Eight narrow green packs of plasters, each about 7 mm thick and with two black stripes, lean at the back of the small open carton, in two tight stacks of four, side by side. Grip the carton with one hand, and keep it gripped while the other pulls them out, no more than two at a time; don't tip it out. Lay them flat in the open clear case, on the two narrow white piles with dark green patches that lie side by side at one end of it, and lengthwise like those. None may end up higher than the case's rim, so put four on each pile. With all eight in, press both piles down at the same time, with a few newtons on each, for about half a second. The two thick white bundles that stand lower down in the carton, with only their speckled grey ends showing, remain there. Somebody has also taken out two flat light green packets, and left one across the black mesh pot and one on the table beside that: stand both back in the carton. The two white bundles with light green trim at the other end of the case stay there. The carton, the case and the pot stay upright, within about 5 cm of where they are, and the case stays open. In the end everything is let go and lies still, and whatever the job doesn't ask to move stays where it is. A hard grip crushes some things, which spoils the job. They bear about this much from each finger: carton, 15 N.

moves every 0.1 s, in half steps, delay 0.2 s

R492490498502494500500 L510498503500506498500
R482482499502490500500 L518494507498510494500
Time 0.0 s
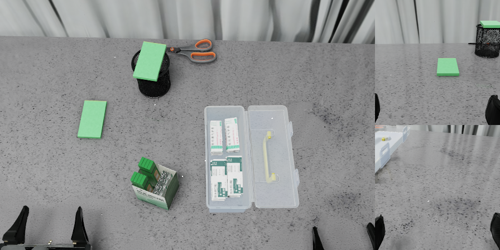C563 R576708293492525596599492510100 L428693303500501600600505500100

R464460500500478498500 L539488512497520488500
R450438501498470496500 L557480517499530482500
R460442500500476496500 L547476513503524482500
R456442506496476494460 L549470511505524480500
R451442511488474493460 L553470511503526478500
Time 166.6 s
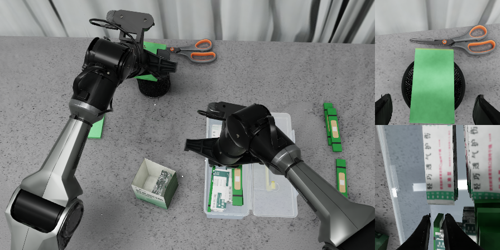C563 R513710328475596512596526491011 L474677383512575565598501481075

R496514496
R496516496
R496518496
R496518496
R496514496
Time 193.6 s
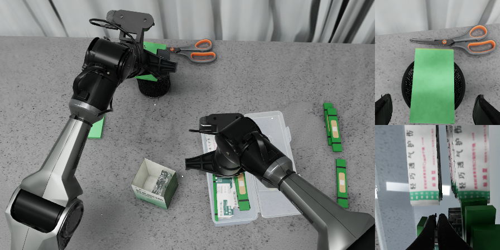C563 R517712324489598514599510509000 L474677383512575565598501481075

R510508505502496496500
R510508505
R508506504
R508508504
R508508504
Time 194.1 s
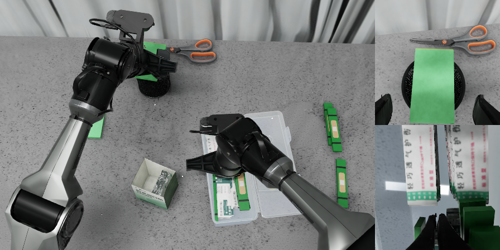C563 R517712324489598514599510509000 L474677383512575565598501481075

R508506504
R506504502
R504504502
hold
hold
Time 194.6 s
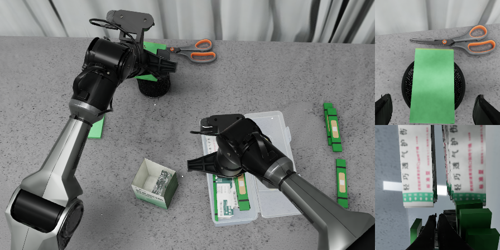C563 R518713325490598514599509511000 L474677383512575565598501481075

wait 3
R502500500
hold
R504500500
R504500500
R504498500
R504500500
R504500500
hold
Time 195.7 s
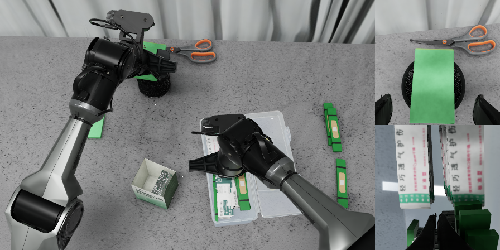C563 R519713325490598515599508511000 L474677383512575565598501481075

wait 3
R498500500
R492500500496500502500
R488500501494500504500
R482500501492500506500
R480502503490502509500
R478502503487502511500
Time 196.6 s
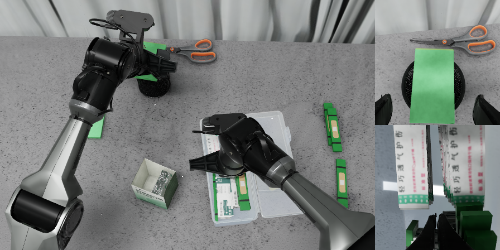C563 R519713325489598514599510511000 L474677383512575565598501481075

R478502503485504513500
R478502501485504513500
R476502497487504513500
R476502495487504511500
R478500493490502509500
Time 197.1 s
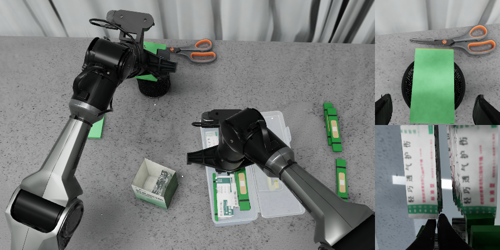C563 R516713327483598507598517508000 L474677383512575565598501481075

R483500491492502506500
R487498491494500506500
R487498489494500504500
R489498489494500504500
R489498489
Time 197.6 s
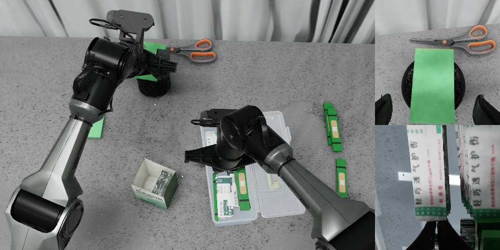C563 R515714326480598505598519506000 L474677383512575565598501481075

R491500488
R491500488
R491498490
R491498490
R491498490
R494500494
R496500496
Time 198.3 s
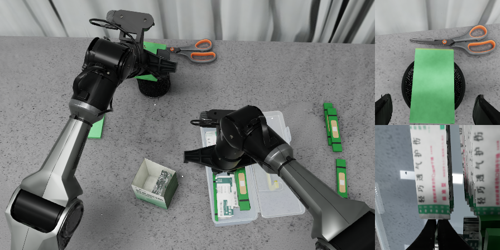C563 R514714325479598504598521505000 L474677383512575565598501481075

hold
hold
hold
hold
R498500498
R498500496
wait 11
R502500502
hold
R502498500
R504498502
R504498502
R506496502
R506496502
R506498500
R508498502
R508498504
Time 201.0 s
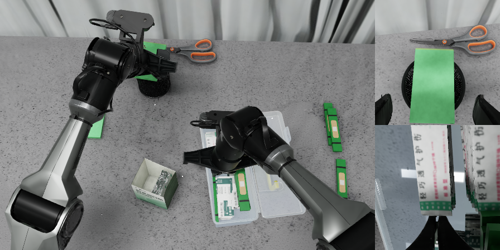C563 R514713325479598503598521505000 L474677383512575565598501481075

R508498504
R510498503
R510498505
R510498505
R510498505
R512498505
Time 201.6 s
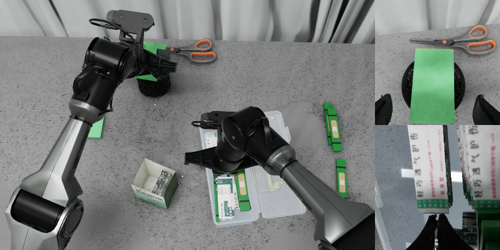C563 R514713324479598503598521505000 L474677383512575565598501481075

R510500505
R508500506
R506500506
R506500506
R506500506
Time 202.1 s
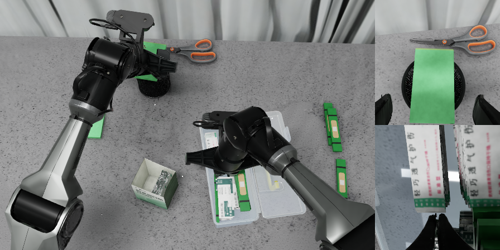C563 R515713324479598503598521505000 L474677383512575565598501481075

R506500506
R504500504
hold
hold
hold
R500500502
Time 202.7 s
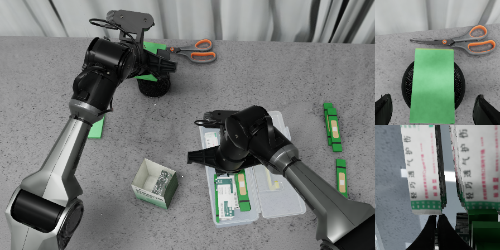C563 R516713325479598503598521505000 L474677383512575565598501481075

R500498504
R498498506
R498498508
R496498508
R496500508
R496502506502500500514
R494502506500502502511
R492502504500502502507
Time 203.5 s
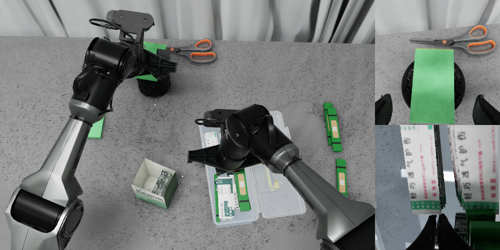C563 R516712325479598503598521505002 L474677383512575565598501481075

R492502502500504502500
R490502501500504504500
R488500499498506506500
R488502499498506506500
R490502501500506504500
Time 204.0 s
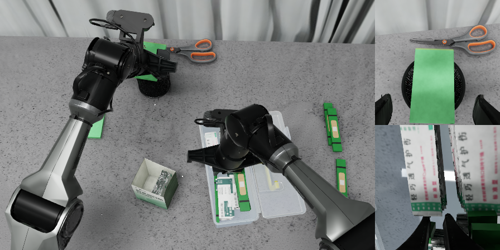C563 R515713325478597502597522505011 L474677383512575565598501481075

R492502502
R494502500
R494504500
R494504500
R496502500
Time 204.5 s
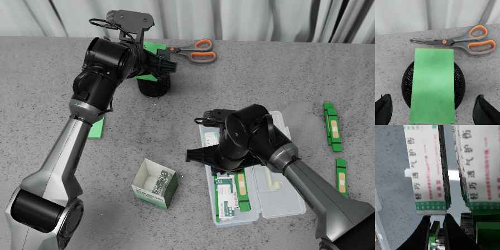C563 R515713325477597502597523503011 L474677383512575565598501481075

R496502498
R498502498
hold
hold
hold
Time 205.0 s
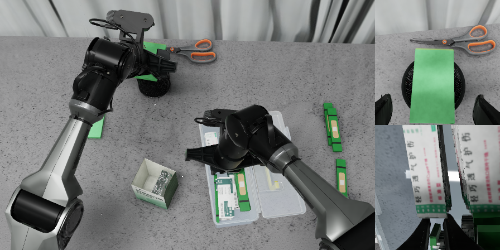C563 R514713325476597503597524502011 L474677383512575565598501481075

hold
R498500498500498502500
hold
R498500498500498504500
R498498498
R496498498500496504500
R496496498
R498494500
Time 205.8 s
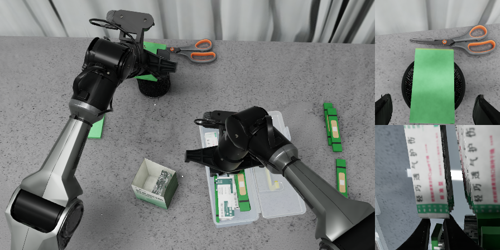C563 R514714325475597502597525502011 L474677383512575565598501481075

R500496500
R500496500
R500496502
R500496502
hold
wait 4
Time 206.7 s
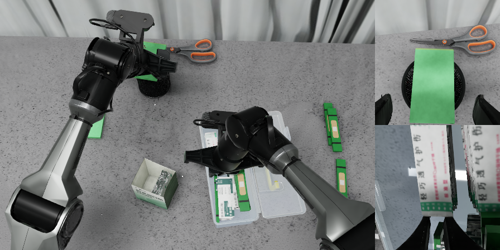C563 R513713324474596502596526503011 L474677383512575565598501481075

R502498500
hold
R502500498
R502502498
R502502496
R502504496
R502504494
R502504494
R502504492
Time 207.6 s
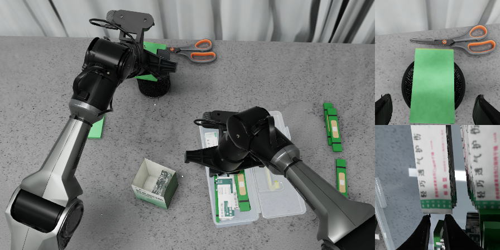C563 R513713324473596502596526503011 L474677383512575565598501481075

R500504492
R499504490
R499504490
R499506488
R499506486
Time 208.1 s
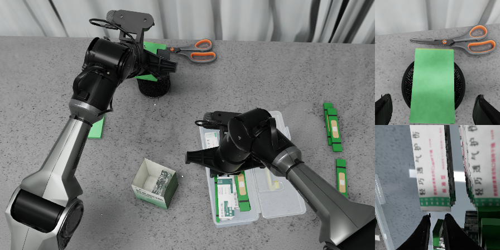C563 R514713324473596503596527503011 L474677383512575565598501481075

R499506486
R499506486
R499506488
R497508490
R497508490
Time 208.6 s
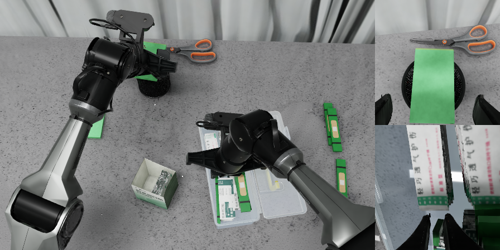C563 R514712323473596504596527503011 L474677383512575565598501481075

R497508490
R498506492
R498504494
R498504494
R500502496
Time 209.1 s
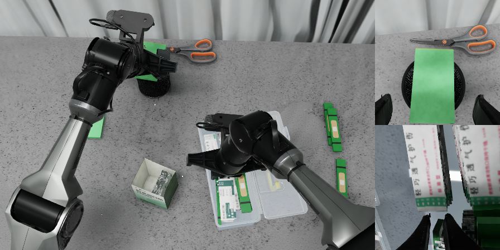C563 R514713323473596503596527503011 L474677383512575565598501481075

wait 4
R502500502
R502500502500498498500
R502500502
R504500504
R504498506
R502500506
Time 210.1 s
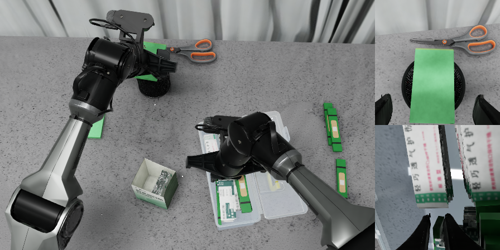C563 R514713321474597502597526503011 L474677383512575565598501481075

R504500506502496500500
R504500506
R504500506
R504500506
R502500506
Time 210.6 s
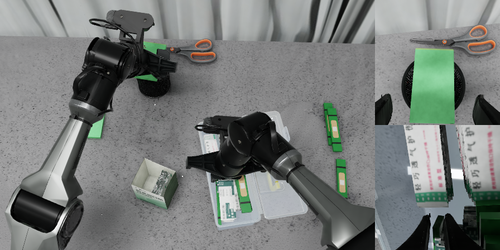C563 R514713321474597502596526505011 L474677383512575565598501481075

R502500506
R502500504
hold
hold
hold
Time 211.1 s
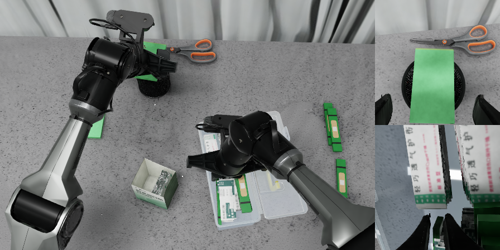C563 R515713322474596502596526505011 L474677383512575565598501481075

R500500500500500498505
R502500500500500498505
hold
R504500500500500496500
hold
hold
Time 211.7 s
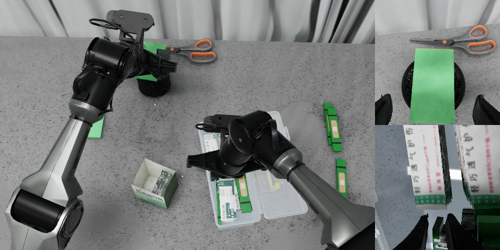C563 R515713322474597502596526505015 L474677383512575565598501481075

hold
hold
hold
hold
R498500498
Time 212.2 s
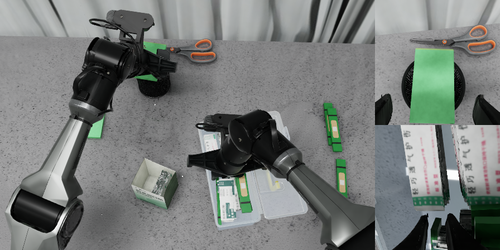C563 R515713322475597502597525505015 L474677383512575565598501481075

R496500496
R496500496
R496500496
R498500496
R498500494
R500500494
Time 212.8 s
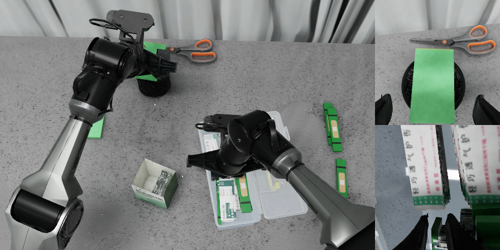C563 R514713322475597502597525505015 L474677383512575565598501481075

R500500492
R502502492
R501502490
R501502490
R501500490
R500498492
R500496494
R500498494
R500498496
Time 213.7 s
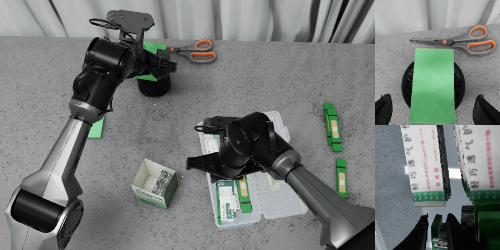C563 R515714321476597501597524504015 L474677383512575565598501481075

R500498498
hold
hold
hold
hold
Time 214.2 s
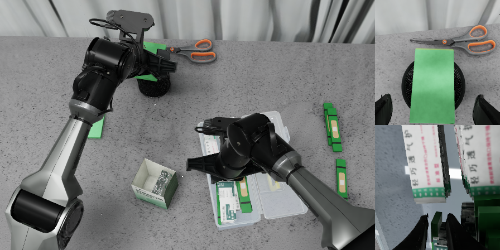C563 R515713320476597502597524505015 L474677383512575565598501481075

R500500500500498500485
R500500500500498500485
R500500500500496500494
R502500500500496500494
R502500500500494500494
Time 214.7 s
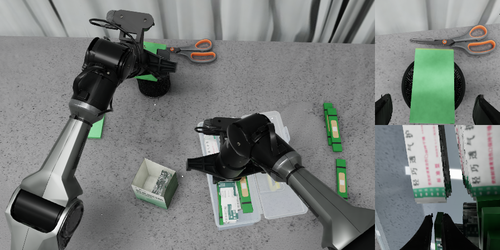C563 R515713320476597502597524505007 L474677383512575565598501481075

R502500500500494500494
hold
hold
hold
hold
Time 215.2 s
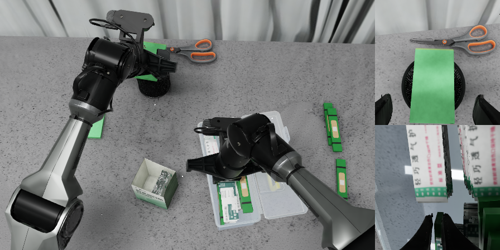C563 R515713320475597502597525507007 L474677383512575565598501481075

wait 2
R498500500
R498498502
R496498502500502500494
R496496502
R496494504502504502494
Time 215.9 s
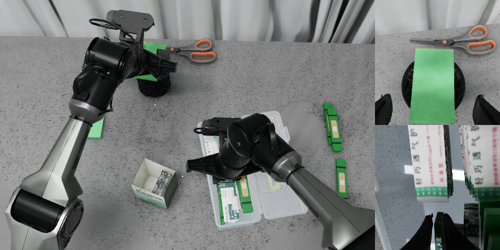C563 R515713320475597501597525509007 L474677383512575565598501481075

R496492504
R496490504
R496486502504504502495
R496484504504504502495
R496482504504504502495
R498478504506504504495
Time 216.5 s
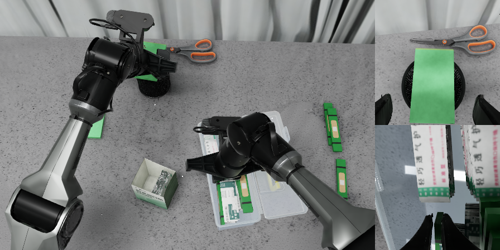C563 R514712321475597502596525509007 L474677383512575565598501481075

R498476504506504504495
R498474504506504504495
R498474504506504504495
R498476506506504504495
R498476506506504504495
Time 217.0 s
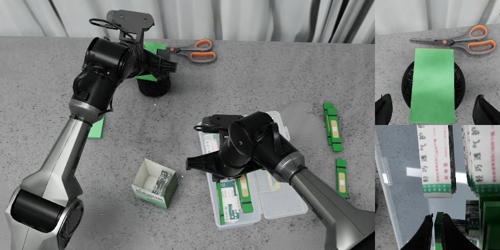C563 R514710321474596504596526509007 L474677383512575565598501481075

R498482506506504504495
R498486504504504504495
R498488504
R498490506
R500492506
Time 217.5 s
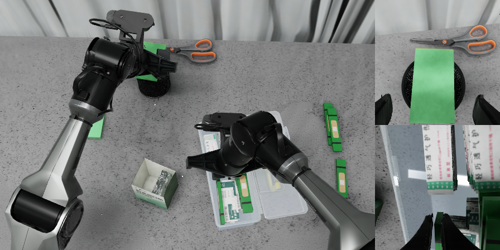C563 R514708321473596505596527510006 L474677383512575565598501481075

R500492506
R500492506
R500494504
R500496504
R500498504
R500500504
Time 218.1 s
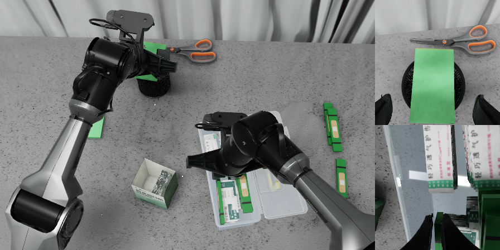C563 R514707321472596506596527509006 L474677383512575565598501481075

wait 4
R500496500
R500492502502500500495
R500484504506498502495
R500476504506498502495
R502470504508498504495
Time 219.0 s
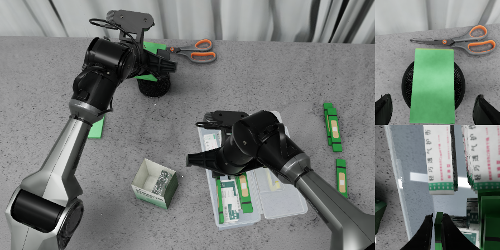C563 R514706322472596508596528508006 L474677383512575565598501481075

R502468506510498503495
R504462506510500505495
R504458508512500505495
R507454510512500507495
R507452510514500507495
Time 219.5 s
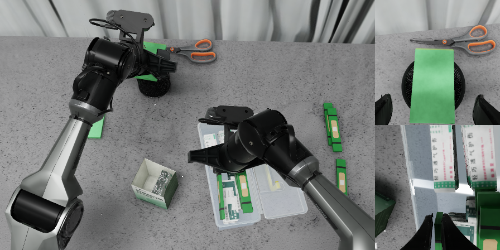C563 R514700323469594513595530510006 L474677383512575565598501481075

R511450511514502505495
R513448511516502505495
R519448513516506505495
R525448511514508505495
R543454510510514507495
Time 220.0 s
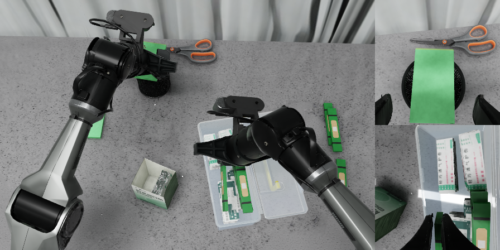C563 R517691325465591523594533511006 L474677383512575565598501481075

R557462509509518510495
R572472506505524510495
R578482504501524512495
R550494503499516510495
R548494503501516510495
